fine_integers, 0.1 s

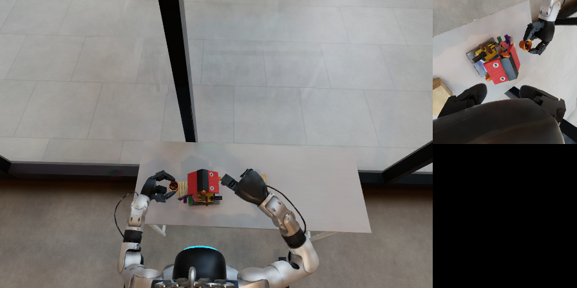R 281 -87 315, 26 51 -82, 30 77 57, 47, tips -22 58 131, -24 112 125, -51 43 53. L 337 122 150, 10 -99 2, 99 10 -2, 38, tips 20 57 128, 17 98 126, 47 33 51. Camera 31 -30 1110, 45 -1 -89, 0 -100 2
28150,-8706,31533,5525,27952,8543,4652,-2165,5798,13091,-2395,11164,12487,-5069,4271,5326,33724,12179,15042,11094,12502,-11576,3792,2026,5672,12754,1716,9784,12562,4716,3316,5076

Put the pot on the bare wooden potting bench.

27989,-8892,31656,5345,27922,8579,5263,-2164,5807,13090,-2380,11115,12481,-5068,4272,5321,34177,11158,14138,11174,12556,-11475,0,2025,5669,12754,1721,9800,12566,4716,3316,5073
